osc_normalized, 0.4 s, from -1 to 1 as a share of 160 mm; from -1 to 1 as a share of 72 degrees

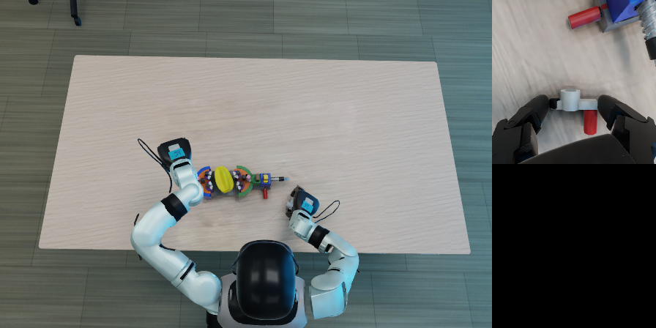R 283 -108 20, 9 33 -94, 97 -25 0, 55, tips -14 50 128, -14 113 126, -47 42 56. L 353 237 257, 1 1 -100, 98 19 1, 21, tips 10 65 126, 11 95 129, 46 40 54. Camera 59 57 1200, 30 0 -95, 3 -100 1

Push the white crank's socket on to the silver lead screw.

[0.165, -0.065, 0.221, -0.017, -0.155, 0.077, 0.75, 0.000, 0.000, 0.000, 0.000, 0.000, 0.000, 0.000, 0.000, 0.000, 0.000, 0.000, 0.000, 0.000, 0.000, 0.000, 0.61, 0.000, 0.000, 0.000, 0.000, 0.000, 0.000, 0.000, 0.000, 0.000]
